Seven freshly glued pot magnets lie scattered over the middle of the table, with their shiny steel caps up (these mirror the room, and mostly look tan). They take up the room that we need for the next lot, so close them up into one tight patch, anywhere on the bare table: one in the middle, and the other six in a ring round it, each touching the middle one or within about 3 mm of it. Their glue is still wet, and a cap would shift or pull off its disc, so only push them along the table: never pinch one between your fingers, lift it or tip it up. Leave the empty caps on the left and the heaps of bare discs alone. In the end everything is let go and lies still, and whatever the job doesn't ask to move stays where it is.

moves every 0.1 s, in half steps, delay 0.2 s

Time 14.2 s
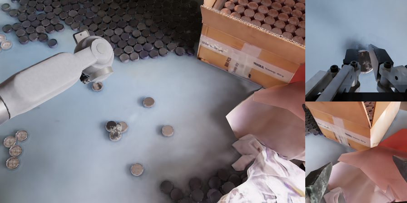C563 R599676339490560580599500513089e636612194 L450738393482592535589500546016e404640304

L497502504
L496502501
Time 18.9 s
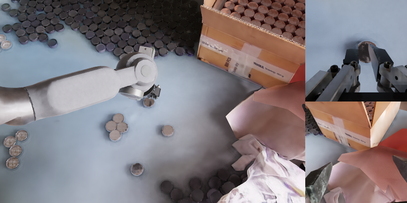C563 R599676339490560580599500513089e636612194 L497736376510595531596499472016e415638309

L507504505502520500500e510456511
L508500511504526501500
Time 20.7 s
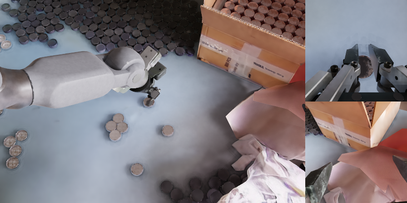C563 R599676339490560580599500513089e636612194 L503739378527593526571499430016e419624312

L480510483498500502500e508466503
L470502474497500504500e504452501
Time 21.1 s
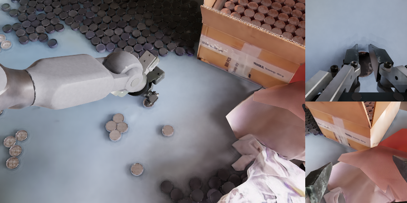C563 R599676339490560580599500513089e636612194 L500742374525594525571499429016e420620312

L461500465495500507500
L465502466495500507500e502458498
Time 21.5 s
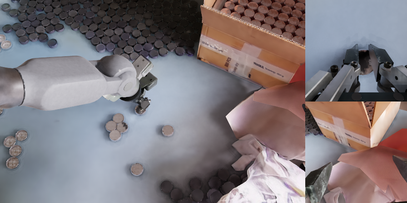C563 R599676339490560580599500513089e636612194 L493742367521595521571499430016e418614311

L471500478
L477502479496500503500
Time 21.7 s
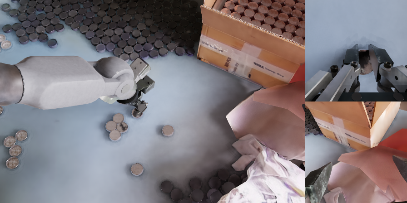C563 R599676339490560580599500513089e636612194 L490741365520596519570500429016e418611311

L477502481e512466498
L484500486e520460499
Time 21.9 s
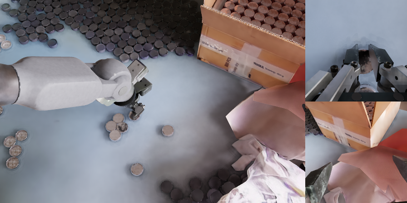C563 R599676339490560580599500513089e636612194 L488742363519596518570500429016e418609310

L482498488
L487500490
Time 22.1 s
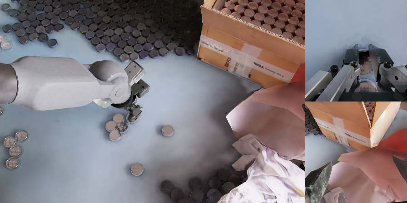C563 R599676339490560580599500513089e636612194 L487742361519597518570499429016e419606310

L491500493
L492500497e518478502
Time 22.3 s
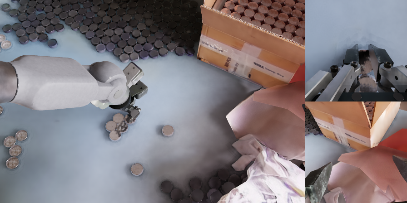C563 R599676339490560580599500513089e636612194 L486742360519597518570499429016e419605310

L494500499e526474501
L496500503
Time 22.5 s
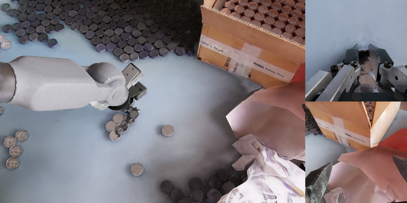C563 R599676339490560580599500513089e636612194 L485742360519596518571499429016e420603310

L501498508
L510480513
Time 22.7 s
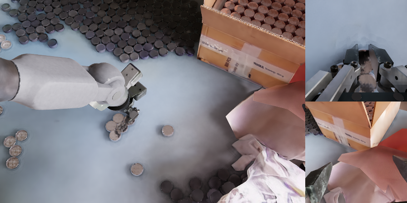C563 R599676339490560580599500513089e636612194 L485742360519597518570499429016e422602310

L515462518e524468497
L541462503502514500500e538464499
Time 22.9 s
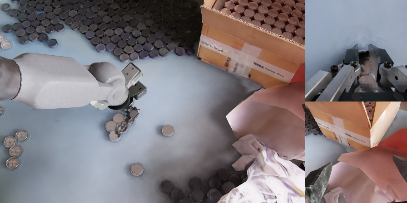C563 R599676339490560580599500513089e636612194 L486741360518597517570499429016e423600310

L554474485502530502500
L538492481500522500500
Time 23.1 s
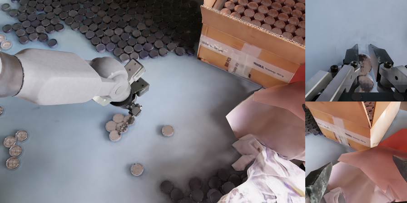C563 R599676339490560580599500513089e636612194 L489736362519597517568500427016e426598310

L538494481500518500500
L551494475500524500500
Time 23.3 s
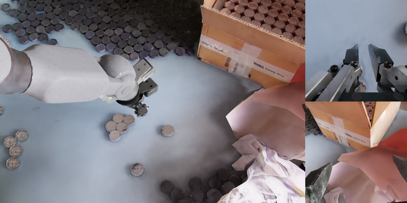C563 R599676339490560580599500513089e636612194 L494735359521597515560499420016e429596310

L551494475500522500500
L546498480502524500500
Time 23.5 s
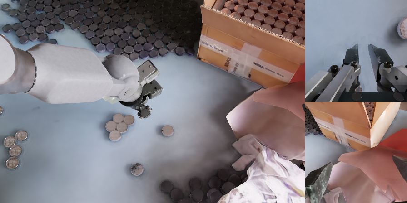C563 R599676339490560580599500513089e636612194 L499735356522597513554499416016e432596311

L549502477502532500500
L553504475500536500500
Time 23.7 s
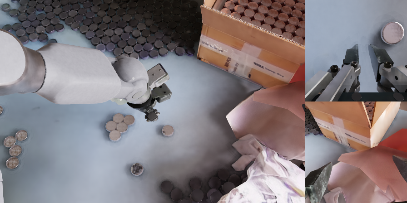C563 R599676339490560580599500513089e636612194 L503735354523597512547500412016e436595311

L544506480500534500500
L525504493500520500500
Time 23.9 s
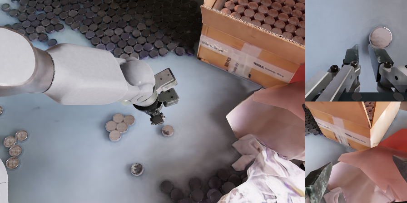C563 R599676339490560580599500513089e636612194 L509735351524597508534500406016e439596311

L519506493500520500500e503518506
L519508493500526500500e501522506
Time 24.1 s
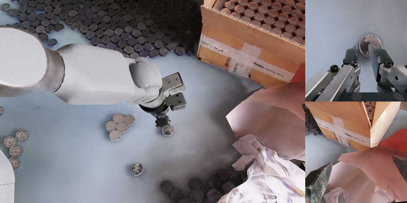C563 R599676339490560580599500513089e636612194 L513735349525597506526499403016e442596312

L521506491500520498500
L518504496502518500500
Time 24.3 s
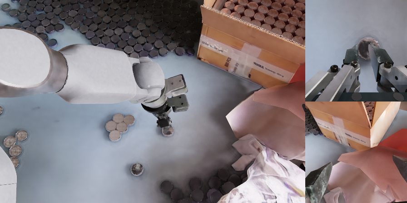C563 R599676339490560580599500513089e636612194 L514736348525597503516499401016e442598312

L515504494500520500500
L513506494500518500500e499520506
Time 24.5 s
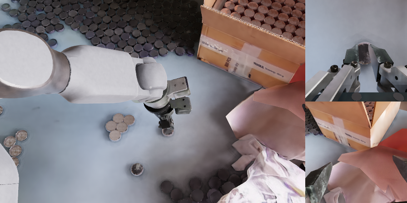C563 R599676339490560580599500513089e636612194 L516737348526597502510500400016e443599313

L506504501500514500500e487524506
L512502496500514498500
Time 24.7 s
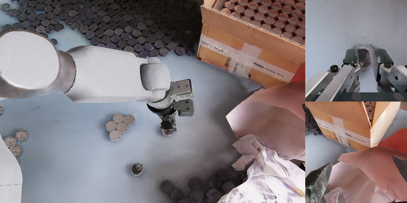C563 R599676339490560580599500513089e636612194 L517737347525597501502500400016e444600313

L512502498500516500500
L512504496500518500500
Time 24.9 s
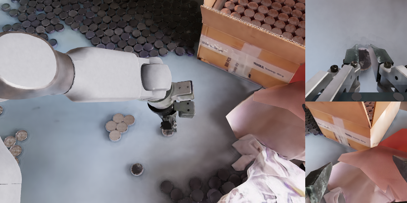C563 R599676339490560580599500513089e636612194 L518737347526597499497500400016e444602313

L508504499502516500500e493522505
L500504502500508500500e484520504
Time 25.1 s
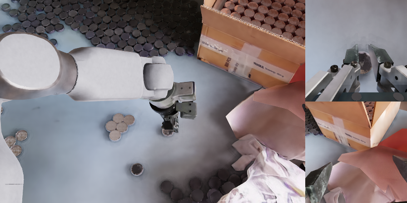C563 R599676339490560580599500513089e636612194 L520738346526596497490499400016e444602314

L504500499
hold
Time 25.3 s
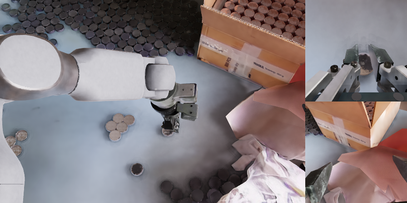C563 R599676339490560580599500513089e636612194 L520738346526597496487500401016e444604314

hold
hold
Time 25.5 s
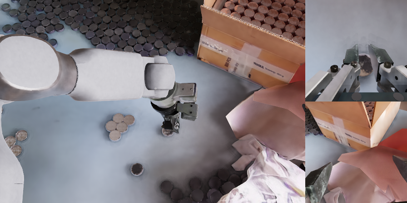C563 R599676339490560580599500513089e636612194 L520738346526597496487499401016e443604314

hold
L496514501502502500500
L494530501502504500500
L480526499
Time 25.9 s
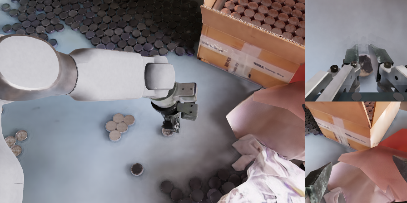C563 R599676339490560580599500513089e636612194 L520738346526596497486500401016e443605314

L472512500e466520502
L460502501e447516499
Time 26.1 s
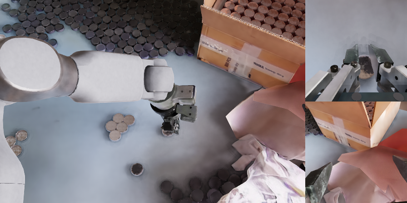C563 R599676339490560580599500513089e636612194 L519742346526596496485500401016e442607314

L455500494
L449500493
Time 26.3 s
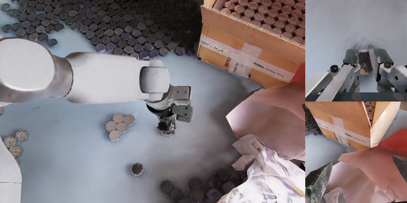C563 R599676339490560580599500513089e636612194 L515742347526597497485501401016e438608314

L445500497
L443502499
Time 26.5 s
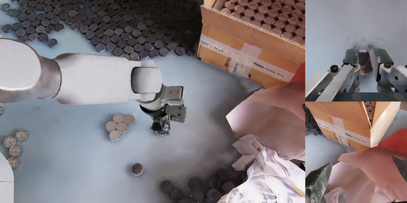C563 R599676339490560580599500513089e636612194 L510741346526596497485501401016e434608314

L447502499e455504492
L454502500e457508492
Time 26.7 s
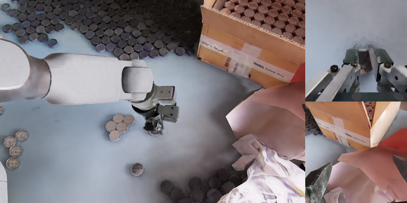C563 R599676339490560580599500513089e636612194 L505742346526596497485501401016e430607313

L461502497
L465500497
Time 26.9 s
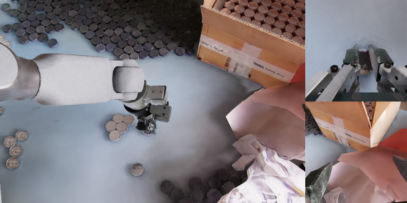C563 R599676339490560580599500513089e636612194 L500742347526597497485501401016e426607312

L466500499
L470500502
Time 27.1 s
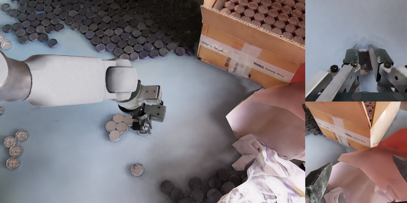C563 R599676339490560580599500513089e636612194 L497742347526596497485500401016e423607311

L472502502
L476502501
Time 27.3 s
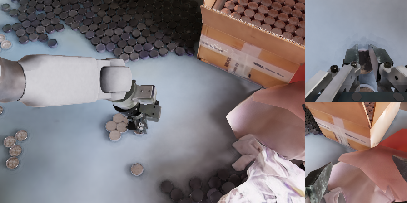C563 R599676339490560580599500513089e636612194 L494741347526596497485500401016e421607311

L480502501
L486500500
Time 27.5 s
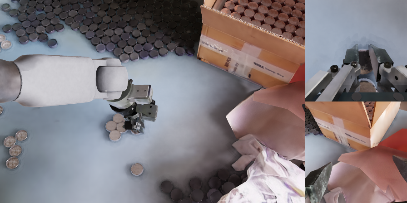C563 R599676339490560580599500513089e636612194 L492742347526596497485500401016e420606310

L488500500
L490500499
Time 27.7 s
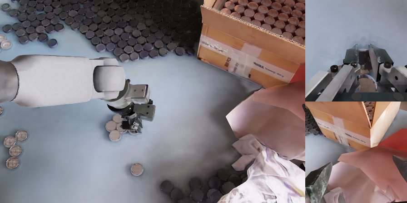C563 R599676339490560580599500513089e636612194 L491742348526596497485500401016e419606310

L492502499
L500500498
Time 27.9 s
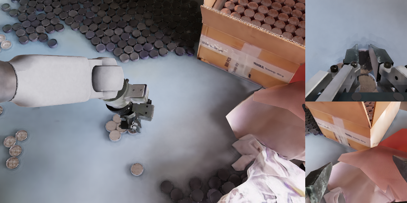C563 R599676339490560580599500513089e636612194 L490741348526596497485500401016e419606310

L506500497
L516480496
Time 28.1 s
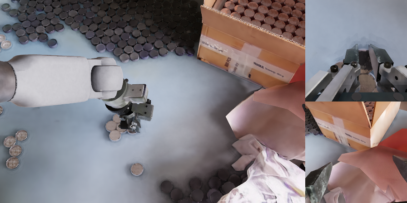C563 R599676339490560580599500513089e636612194 L490741348526596497485500401016e419606310

L524462495
L516464468500516500500e487484492
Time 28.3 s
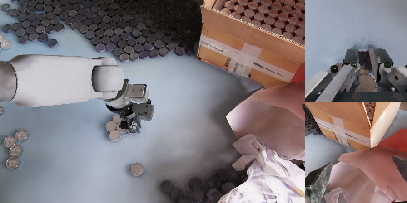C563 R599676339490560580599500513089e636612194 L491741347526597496486500401016e419605310

L504478439500530500500e481486490
L499492450498520500500
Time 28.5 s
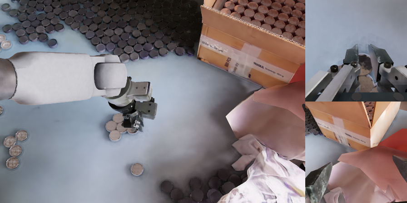C563 R599676339490560580599500513089e636612194 L493736346525597496481501402016e418604309

L499492448498520500500
L496494436500526500500
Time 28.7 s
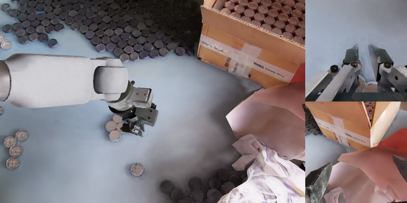C563 R599676339490560580599500513089e636612194 L493735340525597493473500404016e417602309

L496496438498522500500
L496500442498526502500
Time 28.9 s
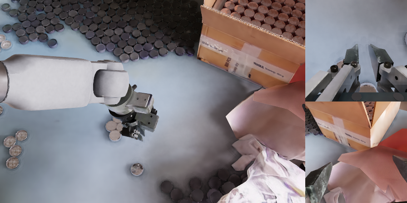C563 R599676339490560580599500513089e636612194 L493735334524597491464501407016e416601308

L496502440500532502500e492500497
L498504436500536500500e494504499
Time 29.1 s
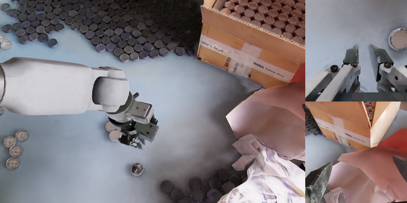C563 R599676339490560580599500513089e636612194 L492734329523597489457500410016e416600307

L500506439498536498500
L497510448498536500500
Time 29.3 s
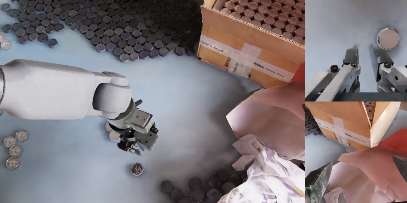C563 R599676339490560580599500513089e636612194 L492735323522597487445501416016e416599307

L496510458498534502500
L495506474498520502500
